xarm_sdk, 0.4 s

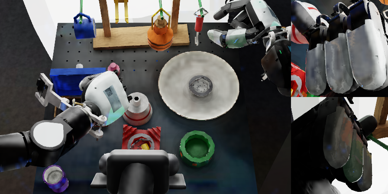R 589 -157 148, 28 93 -23, -96 29 -1, 36, tips 21 99 77, 25 40 84, 22 75 6, 41 72 -3, 58 70 -12. L 409 129 87, 19 16 -97, 66 -75 1, 21, tips 28 -95 76, 30 -51 83, 13 -78 8, 31 -76 -3, 47 -74 -13. Camera 3 0 859, 48 1 -87, 0 -100 -1
right.set_servo_cartesian([589.3, -157.1, 147.7, -176.8, 76.4, -103.8])
right.set_gripper_position(320)
right.move_thumb(21.2, 99.2, 76.7)
right.move_index(25.4, 40.3, 83.9)
right.move_middle(22.1, 75.0, 6.2)
right.move_ring(40.8, 71.8, -3.4)
right.move_little(58.2, 70.2, -12.3)
left.set_servo_cartesian([409.4, 129.1, 87.3, 179.7, -14.0, 41.3])
left.set_gripper_position(187)
left.move_thumb(27.9, -94.6, 76.4)
left.move_index(29.7, -51.2, 82.5)
left.move_middle(13.3, -78.3, 7.6)
left.move_ring(31.4, -75.9, -3.4)
left.move_little(46.8, -74.3, -13.5)

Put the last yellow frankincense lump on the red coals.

right.set_servo_cartesian([589.8, -159.3, 148.4, -177.4, 76.5, -104.1])
right.set_gripper_position(375)
right.move_thumb(21.3, 98.3, 76.5)
right.move_index(25.4, 40.4, 83.9)
right.move_middle(22.1, 75.0, 6.3)
left.set_servo_cartesian([419.7, 145.5, 77.5, 180.0, -15.1, 43.4])
left.set_gripper_position(247)
left.move_thumb(28.0, -93.9, 76.2)
left.move_index(29.7, -51.9, 82.2)
left.move_middle(13.3, -78.3, 7.7)
